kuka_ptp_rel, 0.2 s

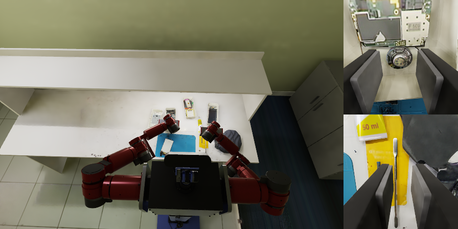R joints 142 -103 41 68 22 -104 -126, 450 -206 72, 21 -1 -98, -5 -100 0, 17. L joints -136 -122 142 -26 -10 67 -52, 538 85 30, 26 -5 -97, -5 -100 3, 33. Camera -160 43 1329, 53 2 -85, 3 -100 -1

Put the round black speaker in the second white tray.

R: GRIP(15.1)
L: PTP_REL {A1 -0.47, A2 -0.66, A3 -0.08, A4 2.10, A5 -0.16, A6 -1.35, A7 0.09}
L: GRIP(31.4)
